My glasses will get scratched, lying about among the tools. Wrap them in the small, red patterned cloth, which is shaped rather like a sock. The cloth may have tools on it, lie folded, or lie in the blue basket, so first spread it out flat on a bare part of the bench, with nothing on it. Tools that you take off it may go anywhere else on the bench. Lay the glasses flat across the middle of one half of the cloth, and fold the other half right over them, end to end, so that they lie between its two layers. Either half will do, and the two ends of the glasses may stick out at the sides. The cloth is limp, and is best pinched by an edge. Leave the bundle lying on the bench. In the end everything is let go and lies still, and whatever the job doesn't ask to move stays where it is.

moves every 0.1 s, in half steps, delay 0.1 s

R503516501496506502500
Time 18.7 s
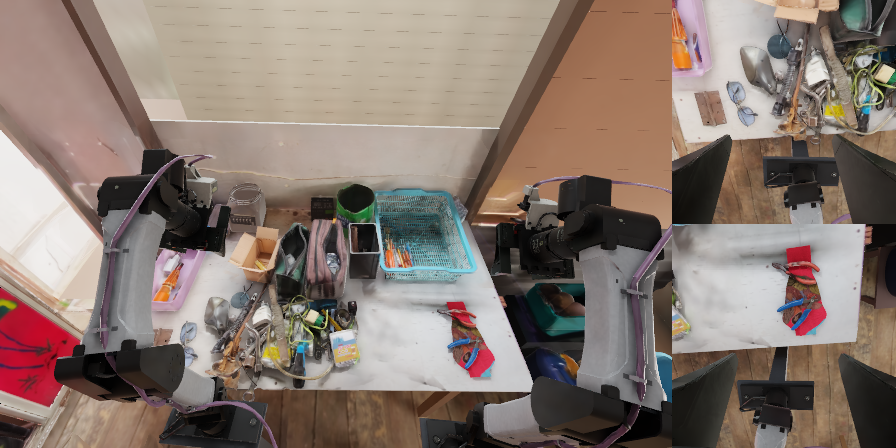C547 R602632340502588548600502493087 L429633351502588547600501494087

R506532499495512503500
R512564501489522506500
R516582496486532507500
R522608491481546510493
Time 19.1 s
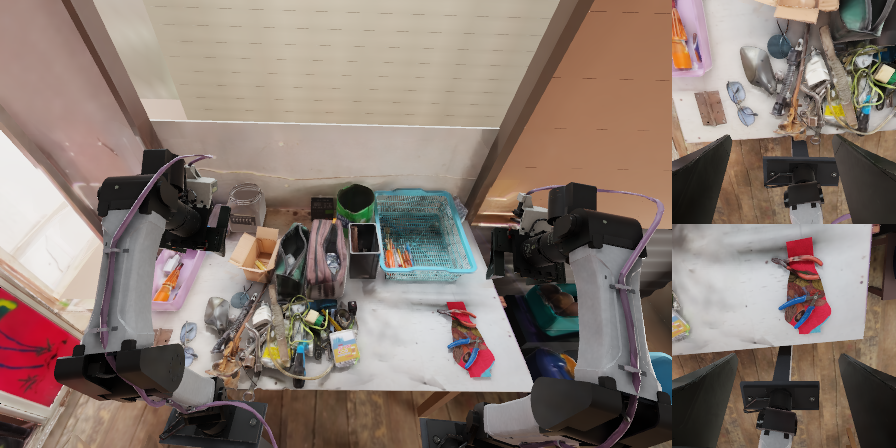C547 R603643341502591541599505486087 L429633351502588547600501494087

R528624490479556511493
R530636489475562513493
R531642490473564514500
R531650495472566515495
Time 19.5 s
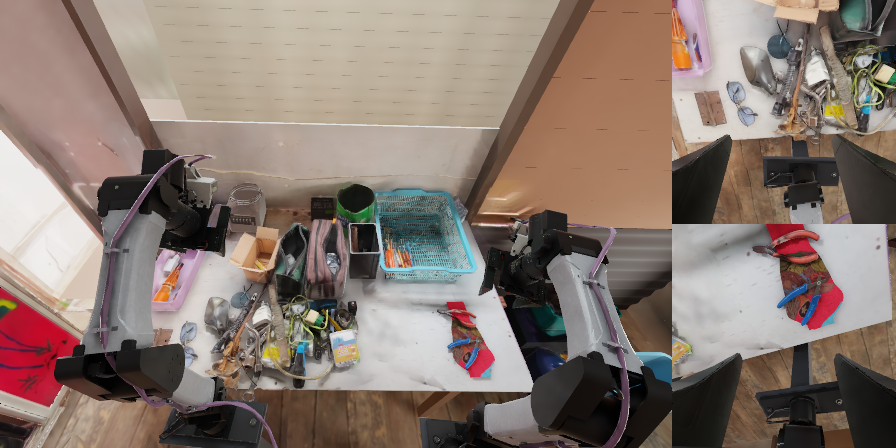C547 R607666340505596528591507458078 L429633351502588547600501494087

R530656493470566516500
R526644493471562513495
R524632494473558512500
R520608496478550509500
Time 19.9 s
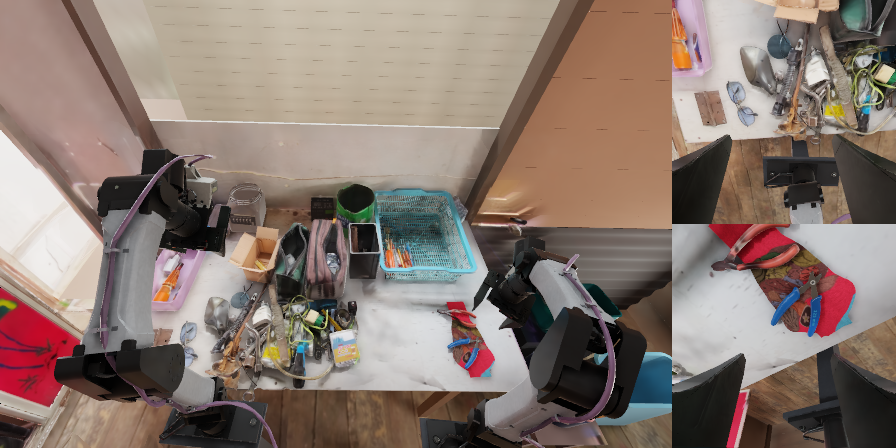C547 R611692340502600509573505432072 L429633351502588547600501494087

R520592494481544508500
R516566496487534505500
R512550498490528503500
R509528500494518501500
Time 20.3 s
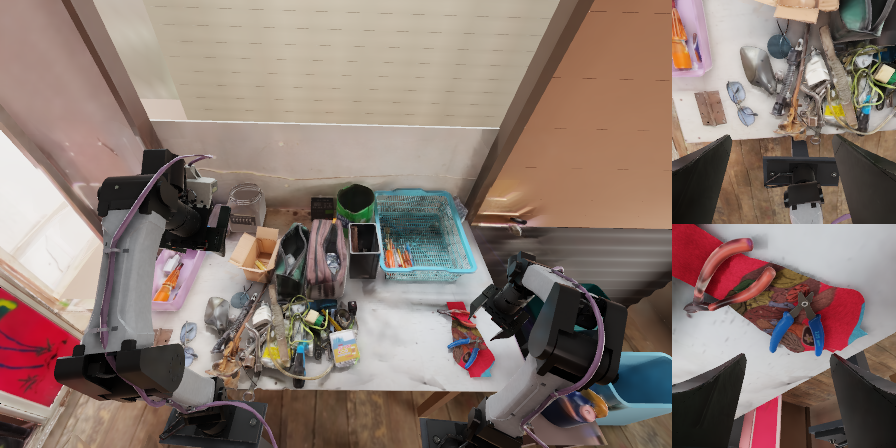C547 R613705339499600500559501419072 L429633351502588547600501494087

R506514499496510500500
R507506501499506498500
R507504501
R507504501
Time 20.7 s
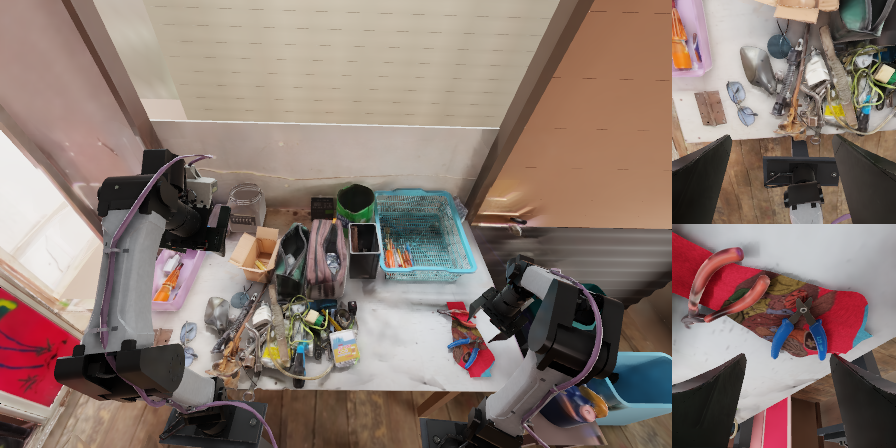C547 R613706339498600499556500417072 L429633351502588547600501494087

R506504499
R506504499
R504502498
hold
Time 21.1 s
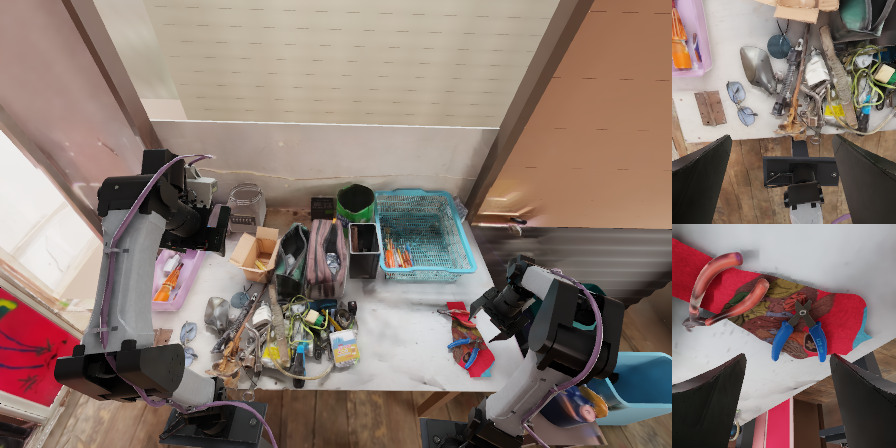C547 R614707339499600499555500416072 L429633351502588547600501494087

hold
hold
R501514497500500500492
R502526495500500500492
R500542487498500501488
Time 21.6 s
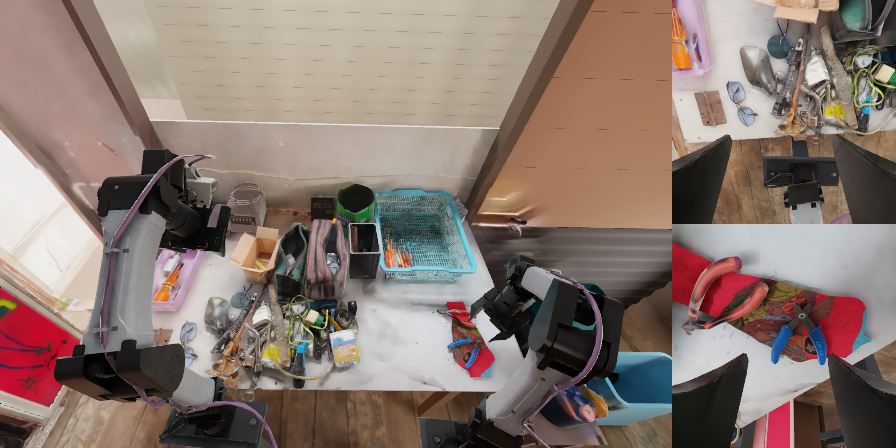C547 R614709339500600500555500416064 L429633351502588547600501494087

R500552482496500502492
R496548480496498502495
R493542479
R492532481
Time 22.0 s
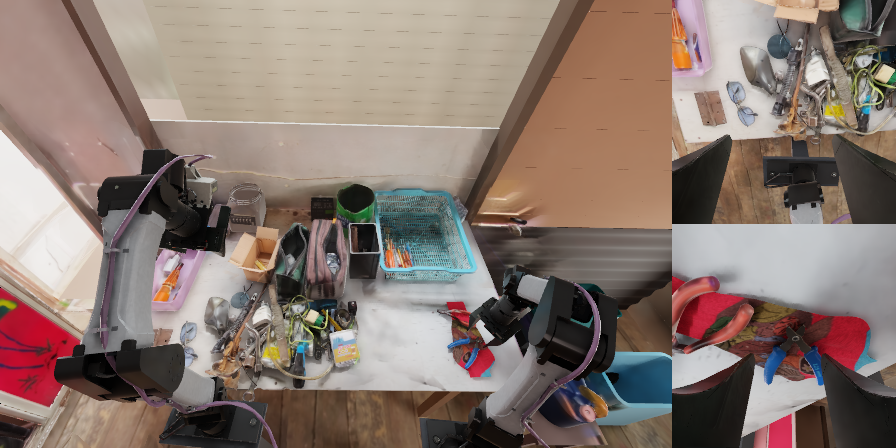C547 R614718336499600499554500416057 L429633351502588547600501494087

R492526484
R494516489
R497506495
hold
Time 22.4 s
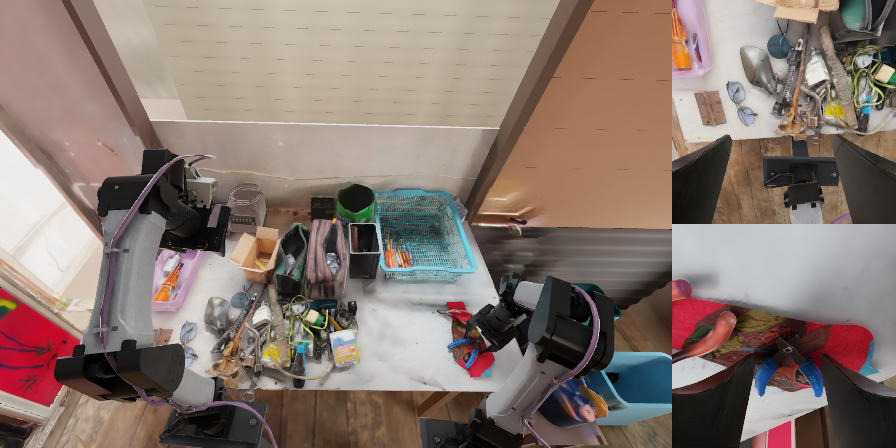C547 R613721335499600498554499416057 L429633351502588547600501494087

hold
hold
R500498500500496500460
R500500500500498500460
R501500502500498500460
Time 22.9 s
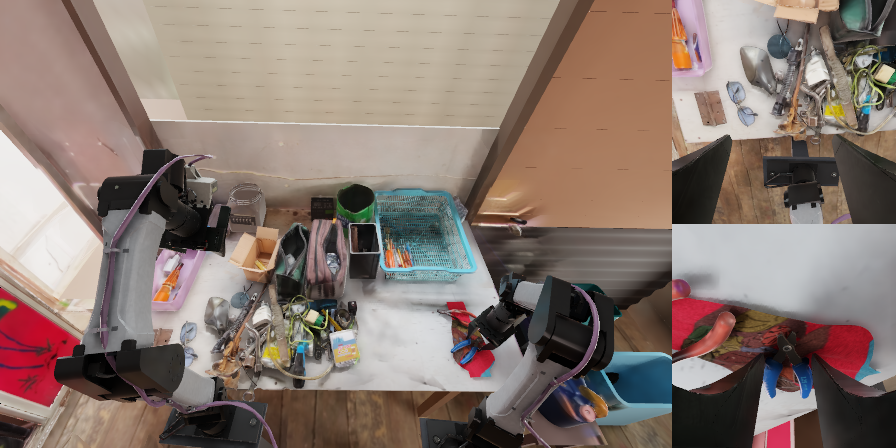C547 R613721334499600498554499416036 L429633351502588547600501494087

R500500500500498500465
R501498502502498499465
R501498502500500500465
hold
